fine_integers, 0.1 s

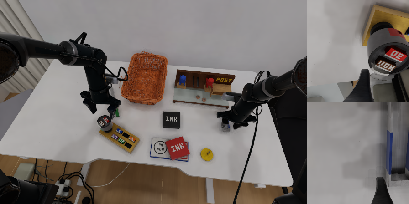R 340 -327 41, -2 1 -100, -4 -100 0, 43. L 292 188 138, -26 6 -96, -20 -98 0, 70. Camera -1 -35 681, 55 6 -83, 10 -99 0
33961,-32680,4053,-31358,601,383,4262,29207,18827,13835,-30678,3106,4140,7043

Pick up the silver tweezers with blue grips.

34309,-32689,1676,-31353,627,44,4336,29207,18827,13835,-30678,3109,4140,7112
